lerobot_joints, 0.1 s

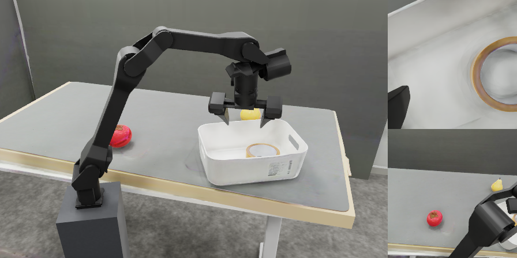R joints -84 116 106 -69 -19 -62, 422 99 136, 14 35 -93, 93 -36 1, 86. Camera 167 -671 545, 13 87 -47, 99 -15 0
{"j1.pos": -84.3, "j2.pos": 115.7, "j3.pos": 106.0, "j4.pos": -69.3, "j5.pos": -19.3, "j6.pos": -61.6, "grip.pos": 100}

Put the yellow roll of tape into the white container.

{"j1.pos": -84.6, "j2.pos": 112.9, "j3.pos": 105.6, "j4.pos": -70.9, "j5.pos": -19.4, "j6.pos": -62.0, "grip.pos": 99}
